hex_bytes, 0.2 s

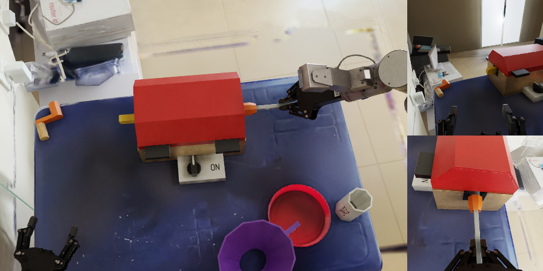R 172 908 423, -72 70 7, -6 -16 99, 7. L -271 843 148, 21 9 97, 98 -1 -21, 69. Camera 988, 0 93 36, 100 0 0

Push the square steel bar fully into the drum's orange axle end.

81A80981B800800800FFF800800800800800800005
